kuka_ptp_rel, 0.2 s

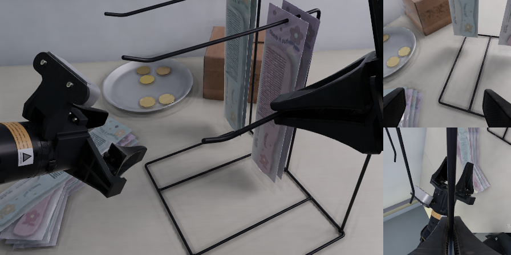R joints 7 51 -38 60 48 29, 197 -105 283, 43 78 -46, -43 -27 -86, 4. L joints -35 86 -31 14 -18 0, 312 77 142, 67 -52 -54, -68 -71 -17, 73. Camera 5 -34 450, 72 3 -69, 0 -100 -4

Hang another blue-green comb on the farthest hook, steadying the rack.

R: GRIP(0.0)
L: PTP_REL {A1 1.93, A2 -0.77, A3 -1.54, A4 -0.37, A5 6.72, A6 0.62}
L: GRIP(74.1)
